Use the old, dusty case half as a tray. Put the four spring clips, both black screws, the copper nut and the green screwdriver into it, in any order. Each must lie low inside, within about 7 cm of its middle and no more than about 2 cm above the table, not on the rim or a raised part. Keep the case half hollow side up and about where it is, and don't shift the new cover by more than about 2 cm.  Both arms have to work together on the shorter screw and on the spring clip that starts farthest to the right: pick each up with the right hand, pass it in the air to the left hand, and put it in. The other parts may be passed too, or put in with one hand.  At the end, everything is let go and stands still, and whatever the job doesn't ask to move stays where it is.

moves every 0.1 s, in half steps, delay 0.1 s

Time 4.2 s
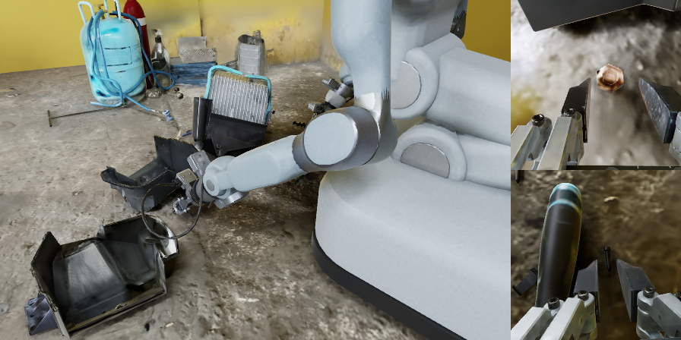C531 R550668586447581476458500591018e642553553 L447666478448570550569500572040e543564390

R498506500 L490504504500488500500
R502504500 L492504501
R504504499 L490504500e479498495
R504504499500500498483 L492502499500498502460e481496493
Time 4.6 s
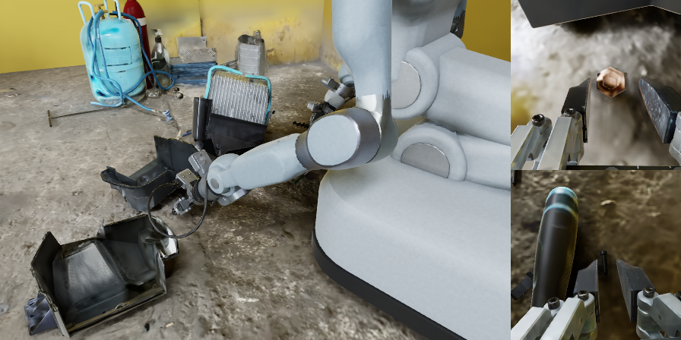C531 R549668586446581476458499591018e641554553 L446667479446570546565500576040e544565394

R504504499500500498483 L496500501500502502460
R504504499502500498490 L500500500500500500472
R502502502 L498500498500500500478
L498500498500500500478
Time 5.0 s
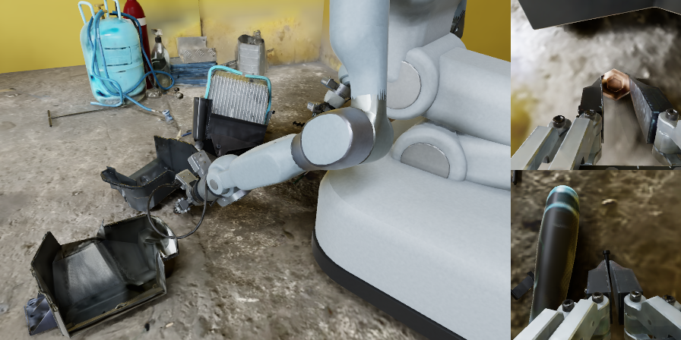C531 R549668586447581476458500591004e641554553 L445667479445570546564500577023e542565393

R504502499 L498500498500500500478
R504502499
R504502499
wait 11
R508486501 L505484495
R513472504 L511470490
R520430509 L521430478
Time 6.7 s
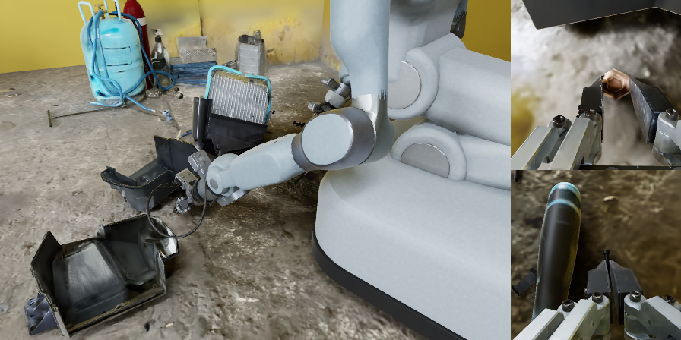C531 R550667586448582476458500591004e644552553 L445666478445570546564500577023e543564391

R522394513 L529400469
R521382495 L525378452502506502490
R516386471501494504497 L517374439502512502490
R496416426499480504497 L492388414498524502490
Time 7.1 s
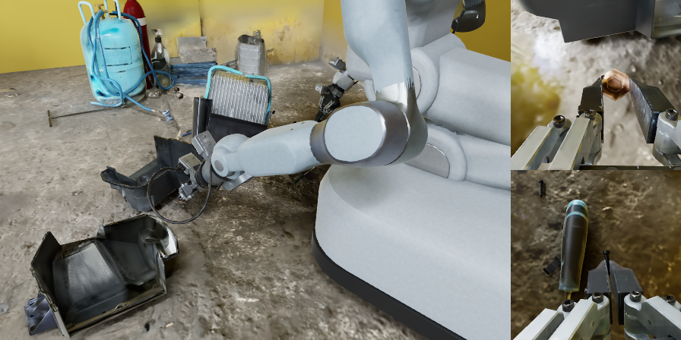C531 R556649587448582476459500591004e656544555 L451648470447570547566499575023e548555377

R482442402500470502497 L481402404498536500490
R453460380500470502497 L457424383494526499490
R436468377500472502497 L448442377494514499490
R415468376499472504497 L444458377493504497490
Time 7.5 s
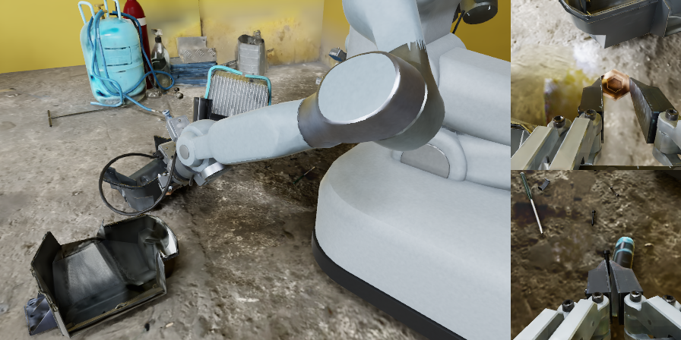C531 R553640568453583468444500583004e660540555 L446631450458572556579499561023e541537358

R406468383499470504497 L435470371491498495490
R405468390499470504497 L433476371491498495490
R405470390499472504497 L431480369489498496490
R407470389498472502497 L431484369489496496490
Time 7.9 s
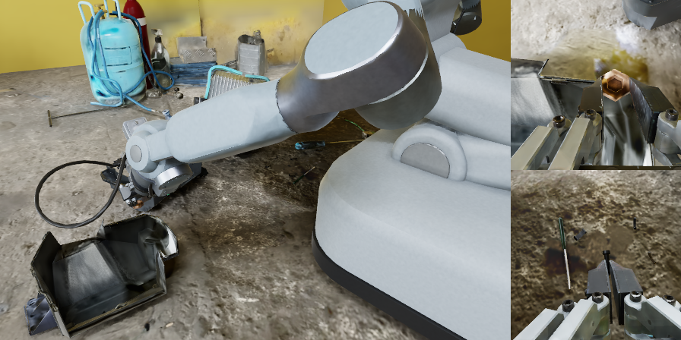C531 R536636545460582459429500570004e650548555 L434624426462576553580499560023e535525352

R409470387498472502497 L431486371491496495490
R408470391501472504497 L436518381489496494490
R411472389501472504497 L442546390487498492490
R415474396498472502497 L466592428486502490490
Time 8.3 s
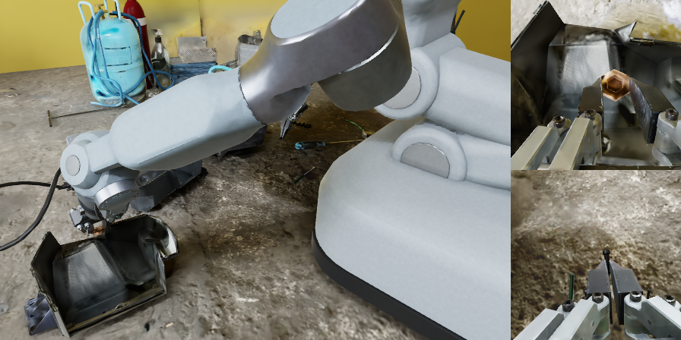C531 R519632523469582452416500555004e632556554 L421625403464581547579499561023e525521351

R419476401498474500497 L481624454484506490490
R433482424500480502497 L499636482486508490490
R447484436500482502497 L497630492489506492490
R467492461502488500497e447494510 L500610502493504491490
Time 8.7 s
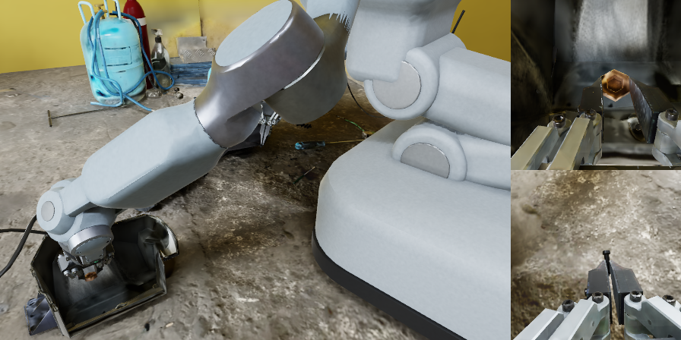C531 R505628504476581447409500541004e613560552 L417648395471587540582501557023e512528359

R474490474500492500497e462490516 L500590502493502493490
R489496494 L496556501495502497490
R493496497 L501536504
R498496500 L500518502
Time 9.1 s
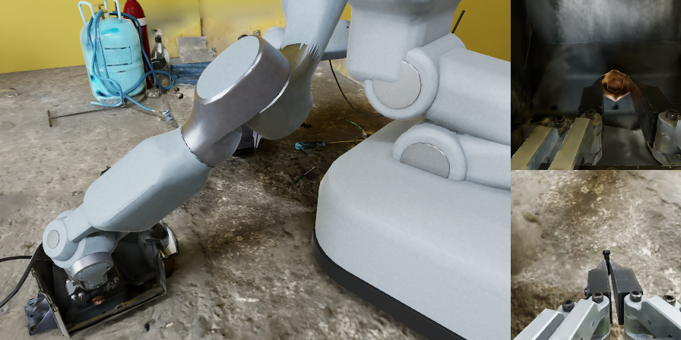C531 R501627500479582446407500536004e606560553 L417663395475590537583500555023e506538369

R498494500 L502508502
R496494499 L503502504500500498514
R496494499 L503502504500500498511
R498496500 L501502506500500500509
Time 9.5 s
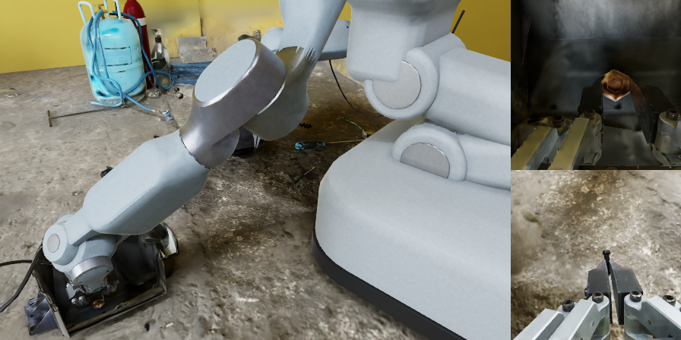C531 R501627500479582446407500536004e606560553 L417665395476590537583500556027e505539371

L501500504
L503500504
hold
hold
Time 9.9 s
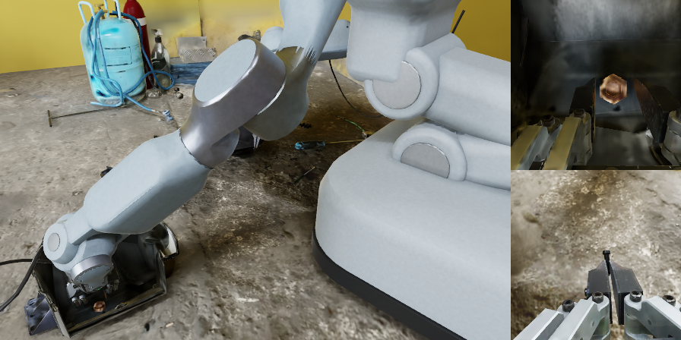C531 R501627500479582446407500536004e606560553 L417665395476590537583500555032e505539370

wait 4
L500484500
L500466500502498502500
L496422499507498507500
L498392500509496509500
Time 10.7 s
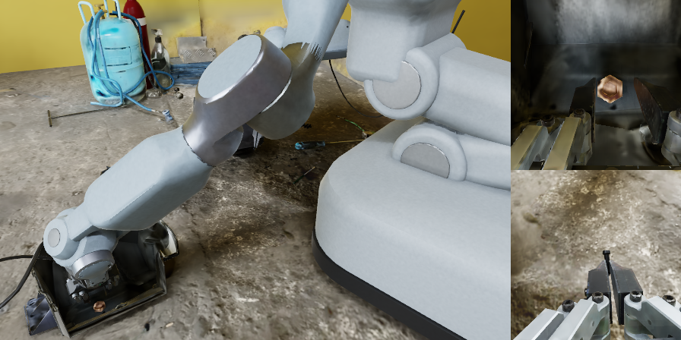C531 R501627500479582446407500536004e606560553 L418660395474589538582499557032e507535367

L500370502509496509500
L506362509511496508500
L523366529514500510500
L540376548516506512500
